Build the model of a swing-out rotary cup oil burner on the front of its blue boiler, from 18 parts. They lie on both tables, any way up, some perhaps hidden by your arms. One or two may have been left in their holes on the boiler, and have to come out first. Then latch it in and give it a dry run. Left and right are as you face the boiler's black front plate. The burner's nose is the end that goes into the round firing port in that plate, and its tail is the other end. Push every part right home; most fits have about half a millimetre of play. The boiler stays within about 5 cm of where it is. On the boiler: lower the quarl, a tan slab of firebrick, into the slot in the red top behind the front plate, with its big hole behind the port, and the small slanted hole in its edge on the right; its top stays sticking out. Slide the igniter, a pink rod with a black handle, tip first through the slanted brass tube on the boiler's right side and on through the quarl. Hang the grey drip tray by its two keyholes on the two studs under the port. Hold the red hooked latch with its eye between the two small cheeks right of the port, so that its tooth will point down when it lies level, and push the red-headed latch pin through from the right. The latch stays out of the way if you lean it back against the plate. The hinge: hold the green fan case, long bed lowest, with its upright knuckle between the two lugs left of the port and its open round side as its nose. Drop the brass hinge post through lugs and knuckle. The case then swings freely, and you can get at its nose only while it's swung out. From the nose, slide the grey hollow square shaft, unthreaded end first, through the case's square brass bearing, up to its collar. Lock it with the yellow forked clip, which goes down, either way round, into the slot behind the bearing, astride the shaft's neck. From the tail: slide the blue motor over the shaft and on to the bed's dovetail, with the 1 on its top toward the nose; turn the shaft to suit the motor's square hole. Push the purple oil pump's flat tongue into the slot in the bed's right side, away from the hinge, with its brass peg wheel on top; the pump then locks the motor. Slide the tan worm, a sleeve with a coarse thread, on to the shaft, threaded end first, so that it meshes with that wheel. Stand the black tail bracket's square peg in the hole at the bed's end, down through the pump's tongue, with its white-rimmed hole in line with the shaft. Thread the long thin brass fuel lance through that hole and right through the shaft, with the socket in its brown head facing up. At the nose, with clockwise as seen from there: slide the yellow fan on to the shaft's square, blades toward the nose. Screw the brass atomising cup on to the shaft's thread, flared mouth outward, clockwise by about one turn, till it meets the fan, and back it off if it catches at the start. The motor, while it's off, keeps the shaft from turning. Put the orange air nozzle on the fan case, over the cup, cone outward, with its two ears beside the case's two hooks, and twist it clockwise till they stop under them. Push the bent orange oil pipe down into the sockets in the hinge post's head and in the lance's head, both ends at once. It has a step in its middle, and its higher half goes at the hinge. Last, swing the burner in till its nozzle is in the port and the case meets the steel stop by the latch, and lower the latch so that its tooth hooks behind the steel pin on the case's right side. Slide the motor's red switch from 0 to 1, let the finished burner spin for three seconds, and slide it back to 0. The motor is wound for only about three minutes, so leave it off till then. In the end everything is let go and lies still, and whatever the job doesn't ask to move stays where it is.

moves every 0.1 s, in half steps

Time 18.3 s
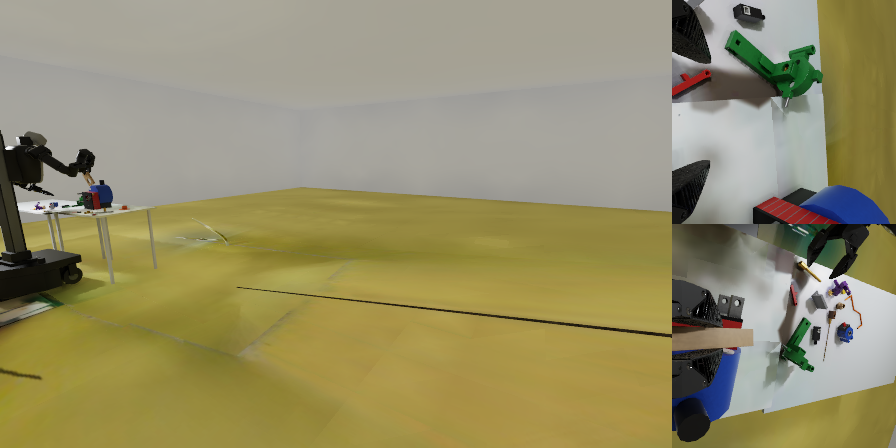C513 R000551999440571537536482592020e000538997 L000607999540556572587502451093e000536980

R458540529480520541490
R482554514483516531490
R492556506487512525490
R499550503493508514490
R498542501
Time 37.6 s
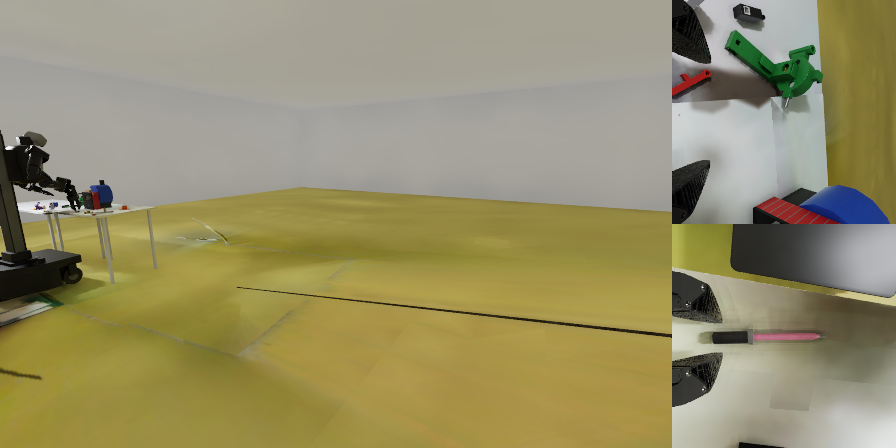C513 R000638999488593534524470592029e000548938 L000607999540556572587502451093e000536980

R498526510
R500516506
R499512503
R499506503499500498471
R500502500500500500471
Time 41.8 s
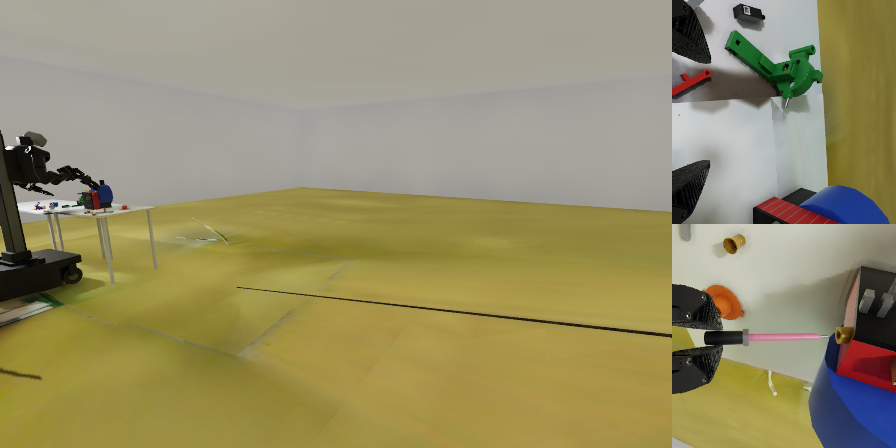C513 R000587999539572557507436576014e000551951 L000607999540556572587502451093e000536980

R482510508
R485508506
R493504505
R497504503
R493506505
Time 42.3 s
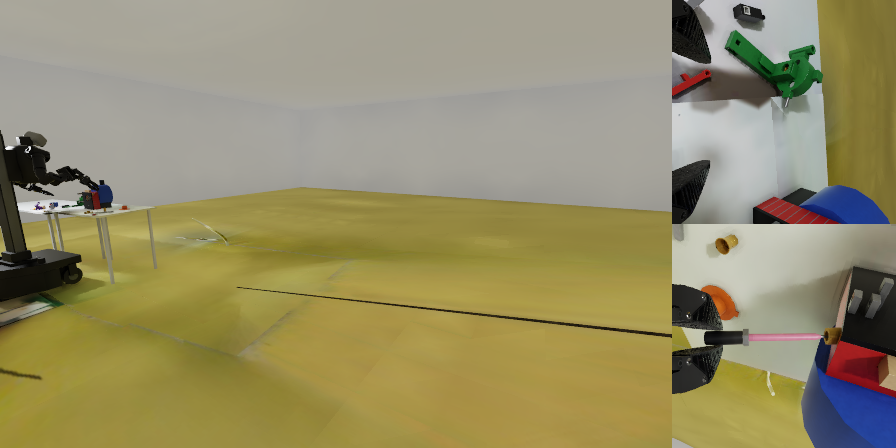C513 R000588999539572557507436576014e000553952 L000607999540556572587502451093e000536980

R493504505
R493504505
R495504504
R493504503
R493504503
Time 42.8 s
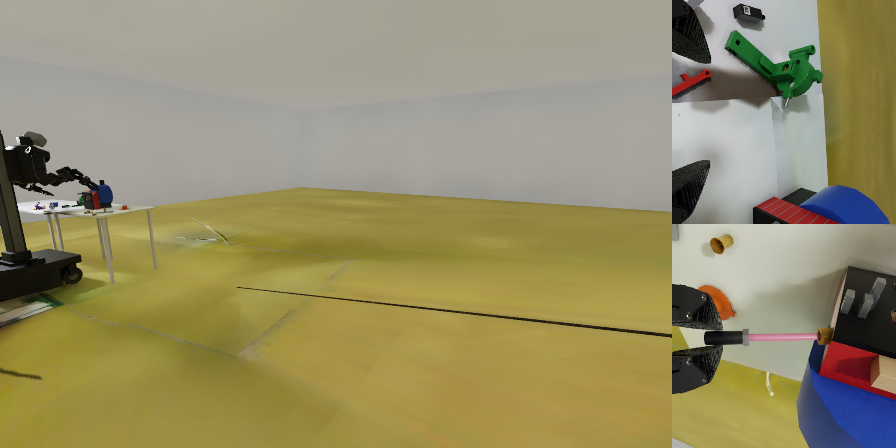C513 R000589999539572557507436576014e000554954 L000607999540556572587502451093e000536980

R493506505
R495506504
R495504504
R495504504
hold
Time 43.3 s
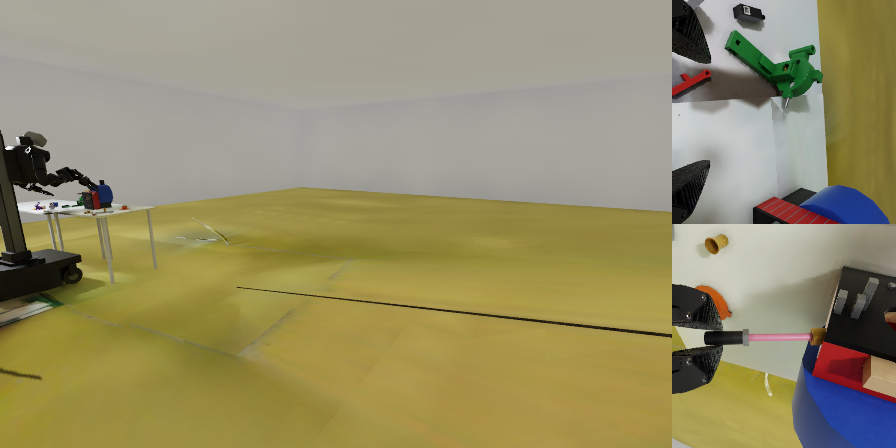C513 R000590999539572557508436576014e000556955 L000607999540556572587502451093e000536980

hold
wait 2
R488506507501500502508
R473514514
R467516518
R465518519
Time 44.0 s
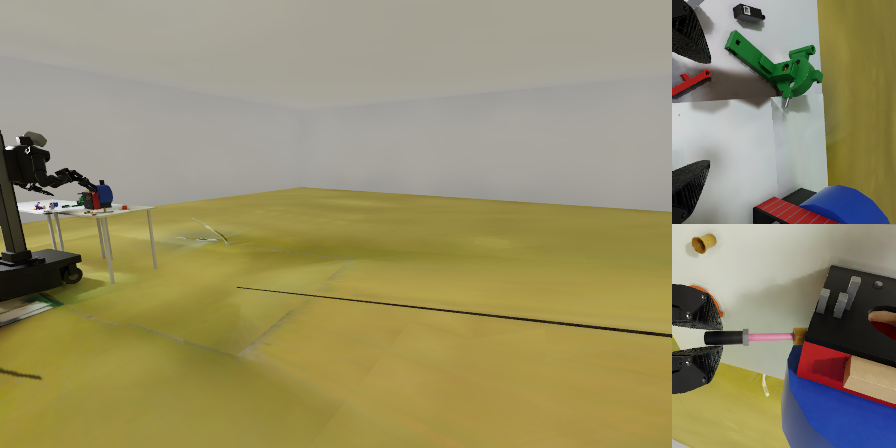C513 R000592999539572557508436576015e000558957 L000607999540556572587502451093e000536980

R468516516
R471514514
R481510510
R487506505
R491504504
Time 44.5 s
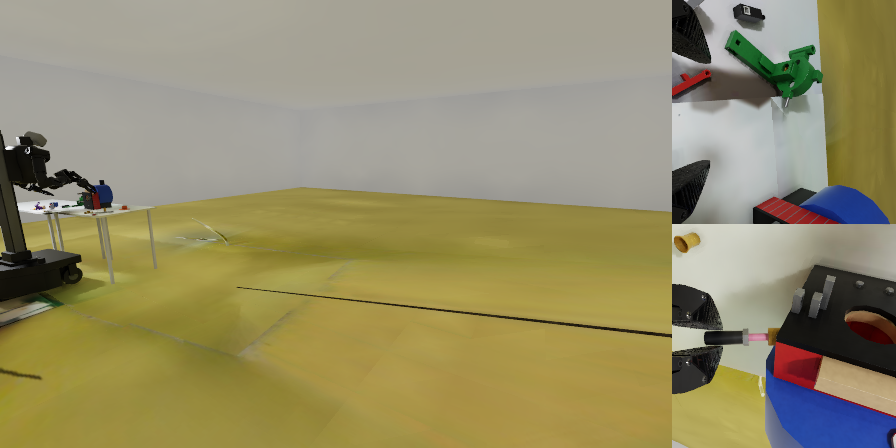C513 R000595999539572557508436576015e000561960 L000607999540556572587502451093e000536980

R491504504
R493504503
R493504503
R489506505
R486508508
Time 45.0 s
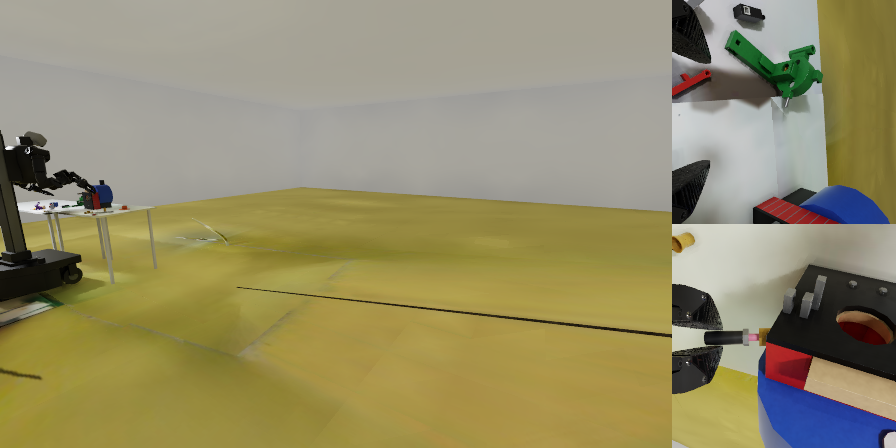C513 R000596999539572557508436576015e000563961 L000607999540556572587502451093e000536980

R486508508
R487506505
R485506506
R485506506
R487506505
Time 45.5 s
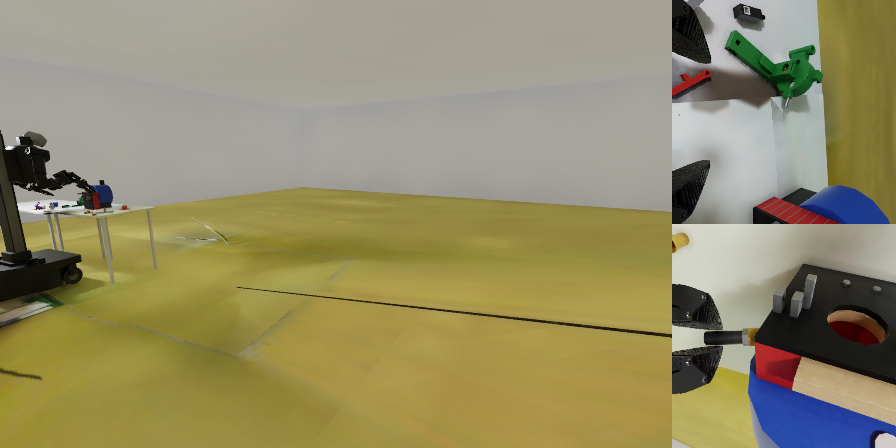C513 R000597999540572557508436576015e000564963 L000607999540556572587502451093e000536980

R487506505
R487506505
R489504505
R488504503
R488504503
R488504503
R488504503
R488504503
R488504503
R488504503
R488504503
R488504503
R488504503
R494502502500498500490
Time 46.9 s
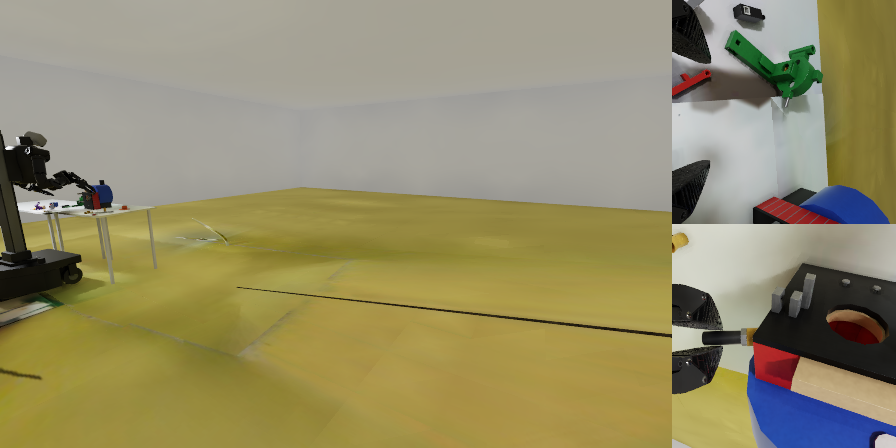C513 R000598999540572557509436576015e000564963 L000607999540556572587502451093e000536980

R500502500500502500490
R498502501500502500514 Le478496516
R498502501500500500513 Le478496516
R498502501500498500510 L501502497
L501504497
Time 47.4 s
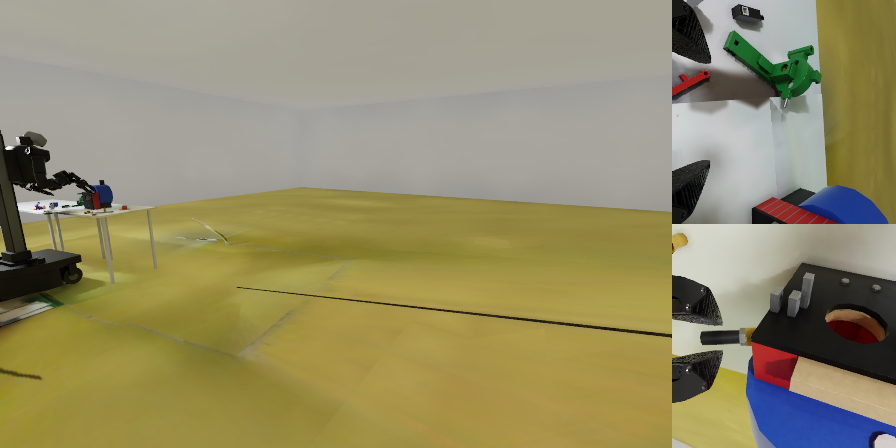C513 R000598999540572556509436576025e000564964 L000607999540556572587502450093e000536982

hold
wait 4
R493486490 L484510509498508501500
R487474479 L467520520497514503500
R483468475 L438532539497522508500
R481470475 L428540546497528508500e439496571
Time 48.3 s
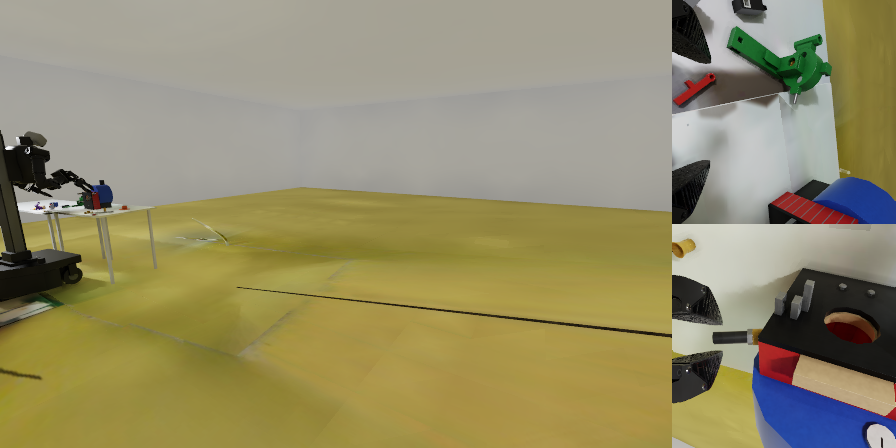C513 R000593999540572557508436576025e000564961 L000612999549559564579500439093e000536990

R516476480510512498500 L408548559496532510500e435496588
R552480485519524494500 L402554561494536511500
R558492488517524493500 L399554569496536510500
R551500492513518495500 L400556566496536510500
R536500493507512497500 L406552561496532510500
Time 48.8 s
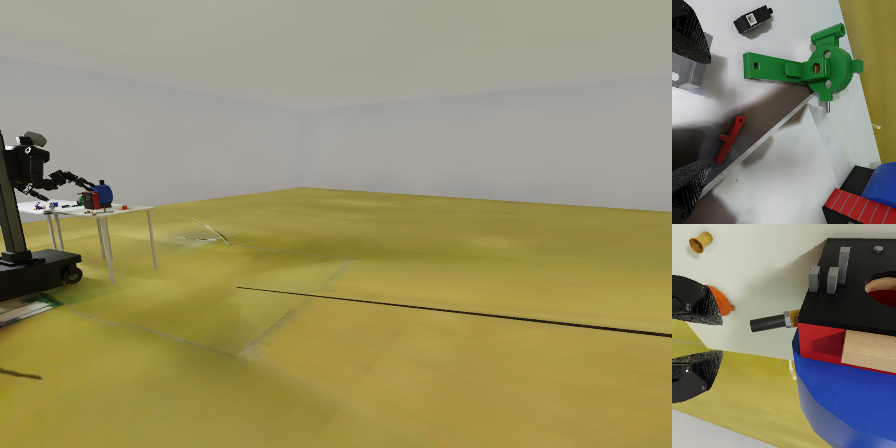C513 R000589999552562559516426565025e000563957 L000625999562565544557501418093e000536999

R526500494502506499500 L415548556496530510500
R514498498 L435540542495524509500
R507500497 L445532534496518506500
R502500499 L467520520497514503500
L476516515497508503500
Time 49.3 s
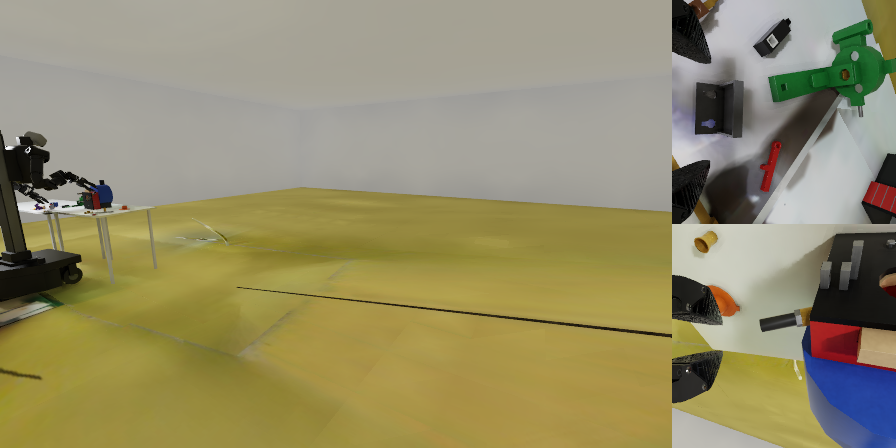C513 R000589999553562558517425564025e000563957 L000634999566570527539500408093e000538999

L492508508
L497504503
hold
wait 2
L518518506
L535536511
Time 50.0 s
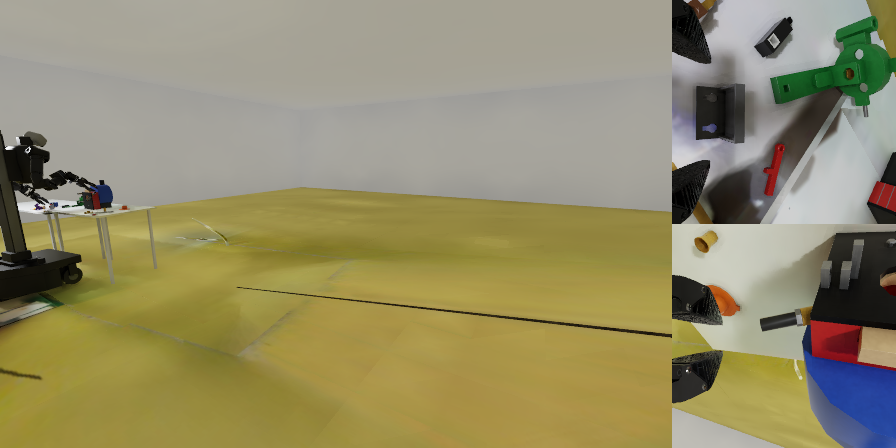C513 R000589999554562558517425564025e000563957 L000637999565571526537500407093e000540999

L543542514
L539538514
L529528512
L521520509
L512512503
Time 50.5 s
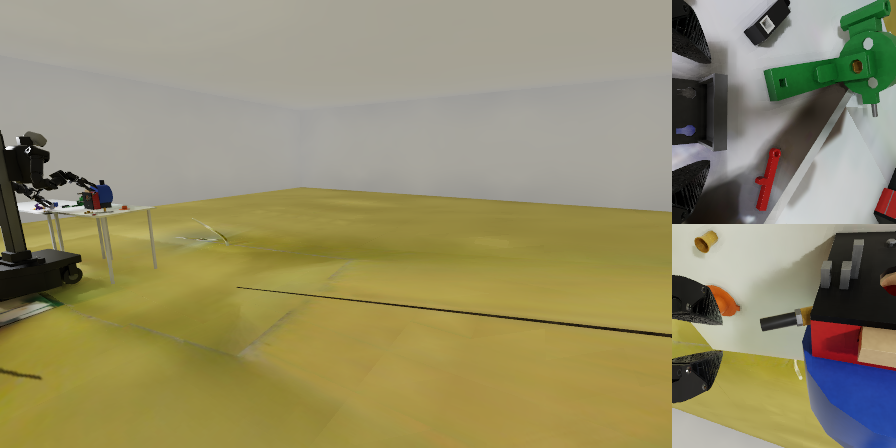C513 R000589999554562558517425564025e000563957 L000644999566571526537500407093e000547999

L508506503
L503504501502500499460
L503502501502500499460
L500502500500500500460
L500500500500500500460
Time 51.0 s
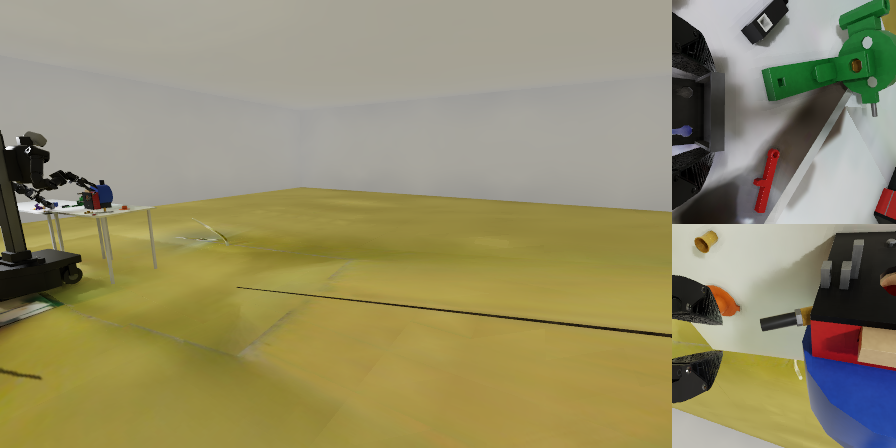C513 R000589999554562558517425564025e000563957 L000645999566570527537500407068e000547999

L500500500500500500460
L500500500500500500460
L500500500500500500460
L500494500
L500486500
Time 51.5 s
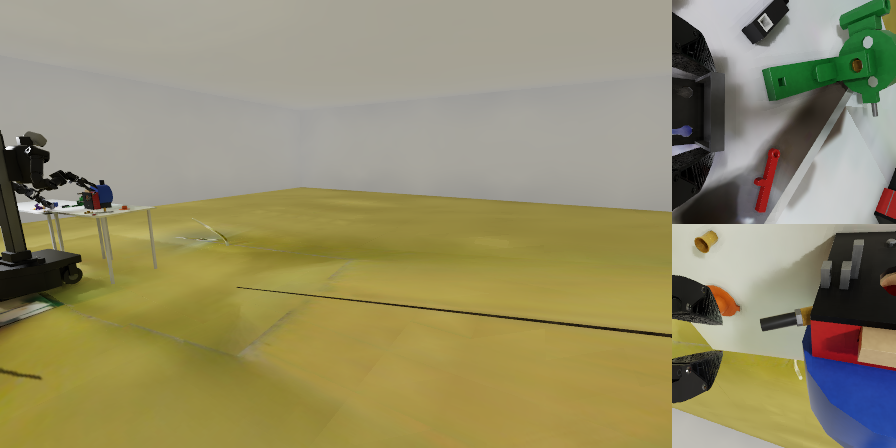C513 R000589999554562558517425564025e000563957 L000644999566571526537500407068e000547999

L500466500
L501450502
L501444502
L501444502
L500466500
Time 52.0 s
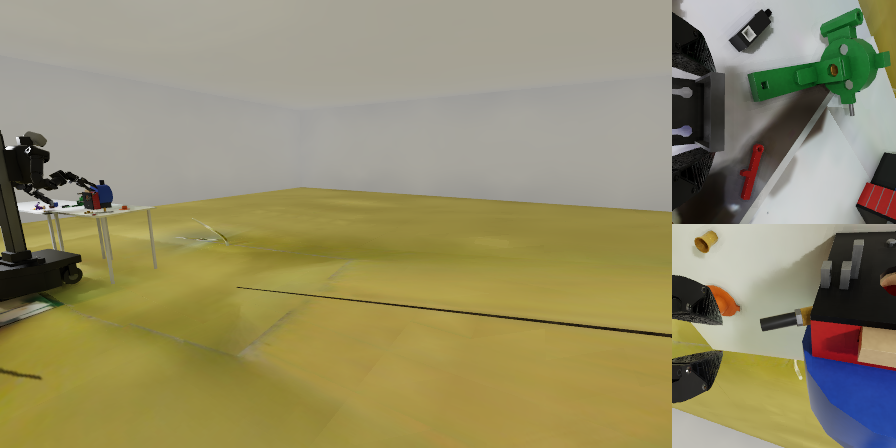C513 R000589999554562558517425564025e000563957 L000634999566571526537500407068e000541999

L500488500
hold
hold
hold
L512492482507508506490
L524486464514516512490
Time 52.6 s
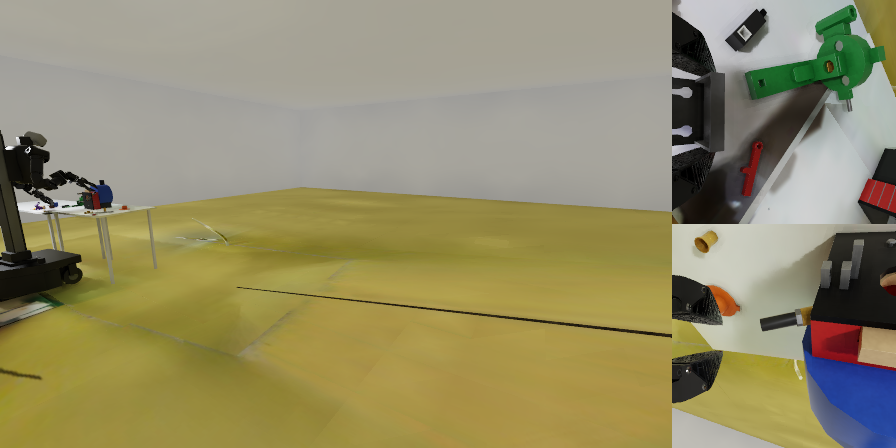C513 R000589999554562558517425564025e000563957 L000632999565571527535503407068e000539999

L544480445520528517490
L556480437525534522490
L572478428529542527490
L581478425532546530490
L591480422531548528490
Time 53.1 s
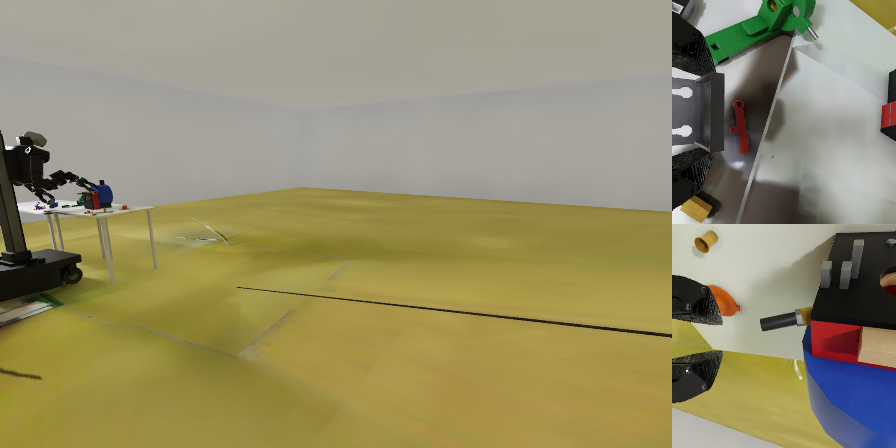C513 R000589999554562558517425564025e000563957 L000628999555579527501532405068e000530999

L594486424531548528490
L596490429531546528490
L601490431531546528490
L602492439528544525490
L600496445525542524490
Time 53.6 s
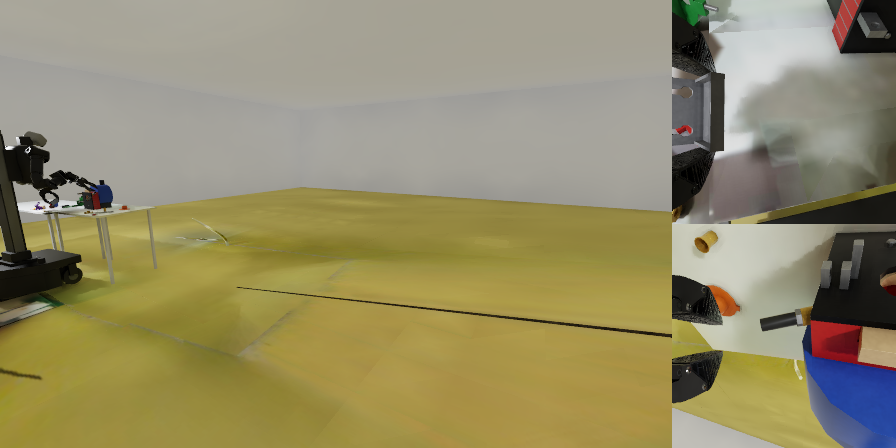C513 R000589999554562558517425564025e000563957 L000625999542585532449551431068e000533999

L599500452527540523490
L603504452526540521490
L611512455525540524490
L619516458529542527490
L630518463531544526490
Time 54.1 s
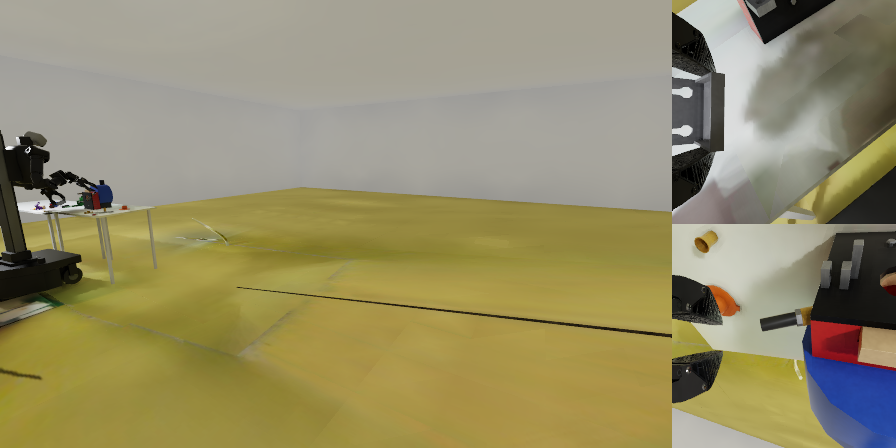C513 R000589999554562558517425564025e000563957 L000627999534584541417548471068e000554999

L631522466531544528490
L632522474531544528490
L633524476531542526490
L631524486533542527490
L630526489532544530490
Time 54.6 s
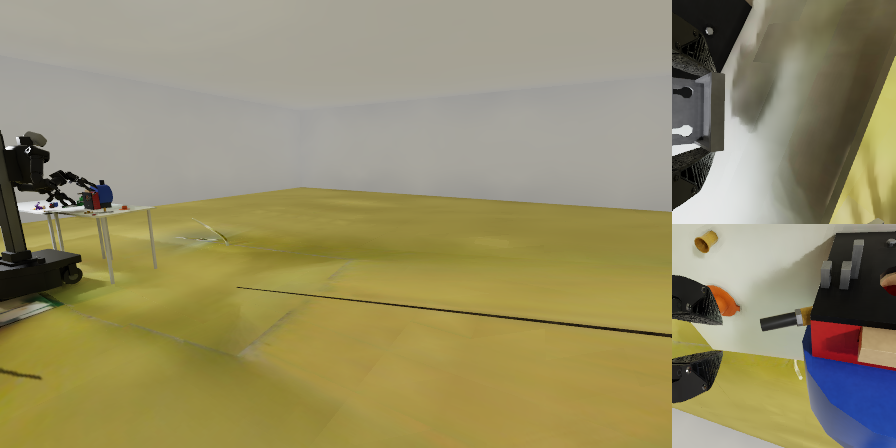C513 R000589999554562558517425564025e000563957 L000634999531579553405525519068e000568999

L612522503531540526490
L595516514530538524490
L565512525524530520490
L548506532520524516490
L530504535511514511490
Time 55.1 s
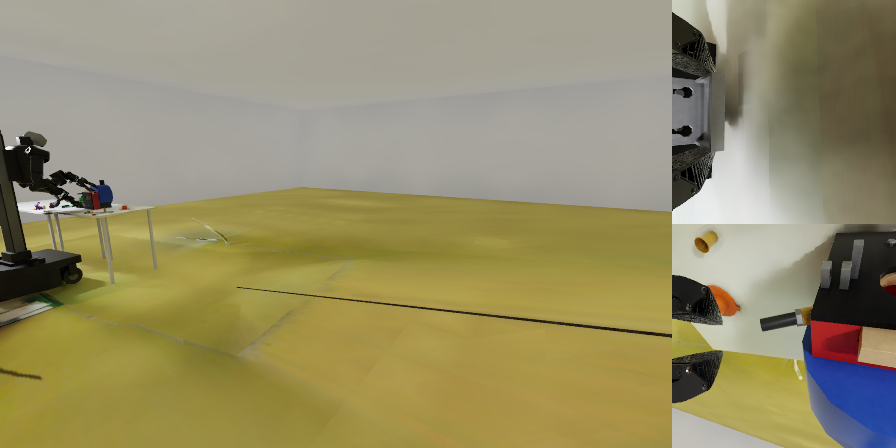C513 R000589999554562558517425564025e000563957 L000637999533573560411502546068e000568999

L524500536503504503490
L512498523
L502498510e505496513
Le502496510
hold
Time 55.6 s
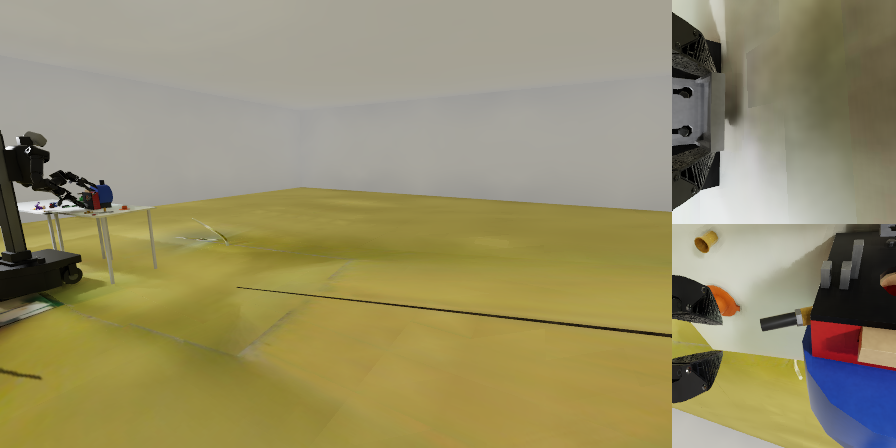C513 R000589999554562558517425564025e000563957 L000637999533573560412500548068e000567999

hold
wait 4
L504500509
L506500515
L508498514
L507498510
